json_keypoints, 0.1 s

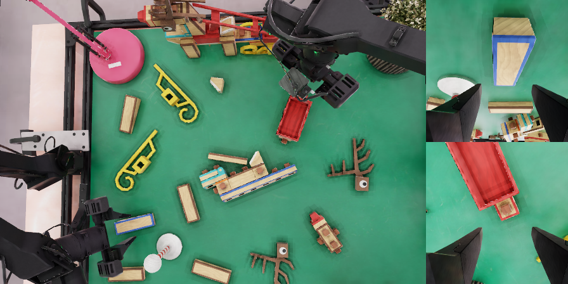R 179 -134 103, -18 0 -98, 70 70 -13, 50. L -159 291 53, 12 -49 -86, 97 24 0, 50. Camera 13 -20 822, 5 13 -99, 0 -99 -13
{"right": {"points": [200.4, -134.0, 221.5, 154.3, -158.6, 108.0, 203.4, -109.6, 99.0]}, "left": {"points": [-172.8, 349.0, 156.5, -124.5, 299.1, 52.5, -192.6, 281.9, 52.8]}}

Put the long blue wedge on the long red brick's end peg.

{"right": {"points": [213.3, -141.9, 208.2, 170.4, -166.1, 93.4, 204.5, -105.5, 89.0]}, "left": {"points": [-170.3, 350.3, 156.4, -122.2, 300.3, 52.6, -189.2, 283.2, 52.8]}}
